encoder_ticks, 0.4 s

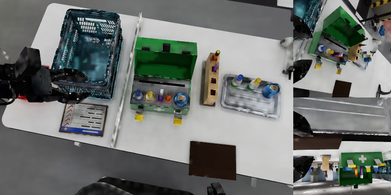R joints 17 -53 72 -96 32 35 -63, 162 -228 34, 93 27 -25, 26 -1 96, 41. L joints -18 91 -41 -122 55 11 -29, 381 223 261, 30 -70 -65, -92 -40 0, 45. Camera 149 3 913, 33 5 -94, 15 -99 0
2247,1449,2868,952,2416,2441,1335,41,1843,3083,1585,656,2675,2177,1721,45

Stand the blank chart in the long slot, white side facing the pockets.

2243,1498,2847,1044,2434,2398,1335,40,1843,3083,1585,656,2675,2177,1721,45
